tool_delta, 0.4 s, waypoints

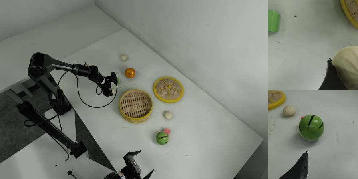R 52 850 137, 76 38 53, 57 3 -82, 100. L -154 882 565, 29 95 7, 28 -1 -96, 44. Camera 977, 0 84 55, 100 0 0

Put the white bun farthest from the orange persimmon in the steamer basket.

L503500493500501500499
